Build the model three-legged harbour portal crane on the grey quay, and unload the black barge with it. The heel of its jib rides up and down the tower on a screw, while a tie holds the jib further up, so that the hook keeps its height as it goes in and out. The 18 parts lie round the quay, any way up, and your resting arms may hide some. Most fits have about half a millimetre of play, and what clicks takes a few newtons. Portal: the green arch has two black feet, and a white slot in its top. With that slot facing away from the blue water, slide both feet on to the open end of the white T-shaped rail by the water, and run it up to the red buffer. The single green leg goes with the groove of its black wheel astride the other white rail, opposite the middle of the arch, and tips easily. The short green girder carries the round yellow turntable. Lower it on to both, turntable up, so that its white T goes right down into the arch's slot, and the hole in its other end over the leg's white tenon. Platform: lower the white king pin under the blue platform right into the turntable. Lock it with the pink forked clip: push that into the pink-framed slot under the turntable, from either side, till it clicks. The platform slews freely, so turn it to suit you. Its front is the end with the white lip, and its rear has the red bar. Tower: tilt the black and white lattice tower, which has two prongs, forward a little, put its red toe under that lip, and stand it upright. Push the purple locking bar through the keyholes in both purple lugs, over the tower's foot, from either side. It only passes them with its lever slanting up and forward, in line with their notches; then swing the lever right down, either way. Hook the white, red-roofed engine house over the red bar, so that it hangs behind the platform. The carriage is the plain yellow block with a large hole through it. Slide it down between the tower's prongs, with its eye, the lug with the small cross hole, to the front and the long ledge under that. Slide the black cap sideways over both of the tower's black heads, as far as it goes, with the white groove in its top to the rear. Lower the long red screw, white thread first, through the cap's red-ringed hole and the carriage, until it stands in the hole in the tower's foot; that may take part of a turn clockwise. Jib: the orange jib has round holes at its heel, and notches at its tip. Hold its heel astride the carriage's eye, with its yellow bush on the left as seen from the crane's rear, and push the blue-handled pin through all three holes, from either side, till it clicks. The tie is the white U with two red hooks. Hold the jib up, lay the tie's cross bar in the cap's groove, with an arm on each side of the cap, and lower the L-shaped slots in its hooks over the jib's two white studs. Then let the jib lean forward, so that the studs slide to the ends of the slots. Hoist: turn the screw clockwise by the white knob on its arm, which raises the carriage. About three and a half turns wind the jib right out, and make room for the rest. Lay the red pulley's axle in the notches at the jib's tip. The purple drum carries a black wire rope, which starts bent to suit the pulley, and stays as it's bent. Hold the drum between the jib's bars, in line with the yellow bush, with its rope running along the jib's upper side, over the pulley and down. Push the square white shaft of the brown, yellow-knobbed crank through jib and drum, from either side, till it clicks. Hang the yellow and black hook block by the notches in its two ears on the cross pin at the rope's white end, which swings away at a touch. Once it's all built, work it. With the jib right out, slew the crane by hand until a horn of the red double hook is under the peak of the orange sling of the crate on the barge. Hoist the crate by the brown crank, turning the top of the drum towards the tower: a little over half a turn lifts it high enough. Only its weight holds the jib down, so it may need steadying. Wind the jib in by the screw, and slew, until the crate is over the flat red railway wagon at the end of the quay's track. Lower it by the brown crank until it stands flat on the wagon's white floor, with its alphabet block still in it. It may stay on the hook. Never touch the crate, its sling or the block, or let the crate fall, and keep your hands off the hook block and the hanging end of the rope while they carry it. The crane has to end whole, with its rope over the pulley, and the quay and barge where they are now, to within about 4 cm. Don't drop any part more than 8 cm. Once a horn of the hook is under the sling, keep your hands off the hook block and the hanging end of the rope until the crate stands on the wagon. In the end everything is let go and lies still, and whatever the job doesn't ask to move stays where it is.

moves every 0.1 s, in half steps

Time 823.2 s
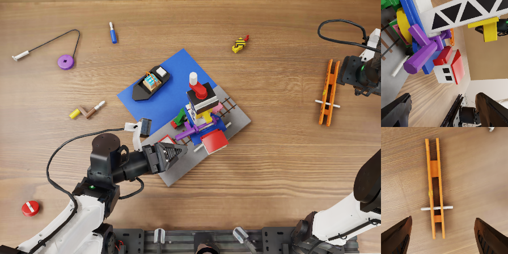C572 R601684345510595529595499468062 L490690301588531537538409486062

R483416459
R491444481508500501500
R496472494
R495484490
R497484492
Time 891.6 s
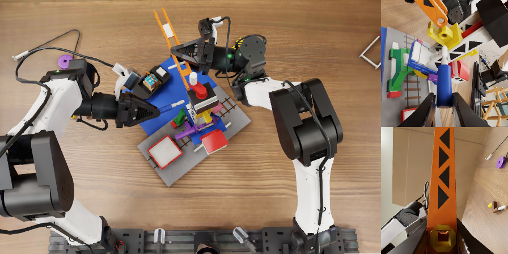C572 R484671358401489508491598518022 L476679321593536503530429437014

L486506525508498503490
L472512552518496507490
L459516575525496510490
L461518569521496510490
L455526571523496512490
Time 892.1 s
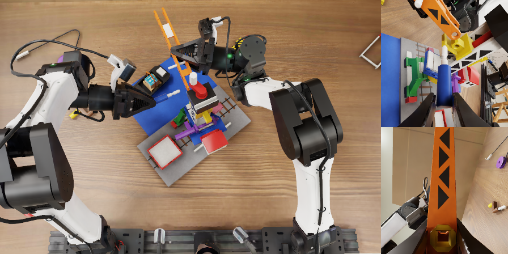C572 R484671358401489508491598518022 L472679329592537508532435431014

L450528577525496514490
L444530586529494516490
L438536586529494518490
L436540584527494520490
L436542584527494520490
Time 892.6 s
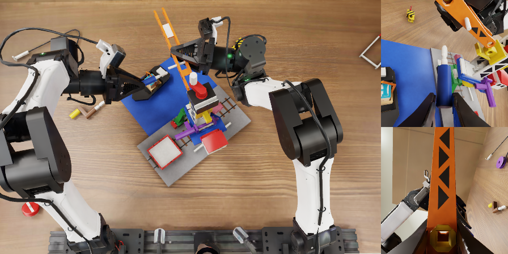C572 R484671358401489508491598518022 L464682343589542518539450423014

L434548580527494520490
L432552577527494520490
L433554575525494520490
L433558573523494520490
L433562573523496520490
